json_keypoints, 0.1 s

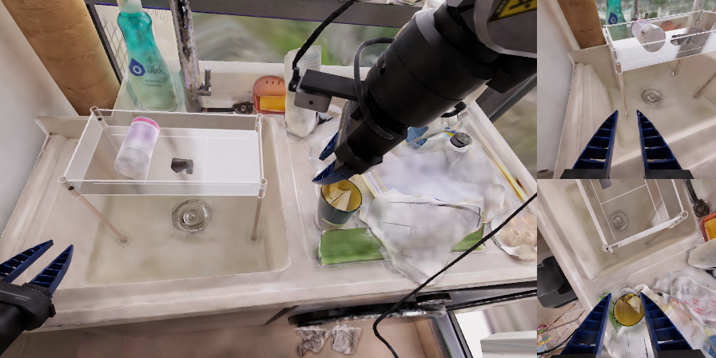R 347 -145 175, 11 24 -96, 92 -40 0, 46. L 269 279 64, 86 -26 -44, -29 -96 -2, 29. Camera 115 7 507, 53 -15 -83, -10 -99 12
{"right": {"points": [334.1, -174.6, 290.2, 317.2, -132.2, 174.5, 377.6, -158.4, 174.8]}, "left": {"points": [165.4, 309.4, 116.0, 261.6, 255.2, 63.1, 276.1, 302.3, 64.1]}}

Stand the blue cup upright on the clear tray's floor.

{"right": {"points": [316.0, -227.3, 274.4, 299.8, -184.8, 158.6, 359.1, -213.0, 158.5]}, "left": {"points": [165.4, 309.4, 116.2, 261.6, 254.8, 63.3, 276.2, 302.5, 64.3]}}
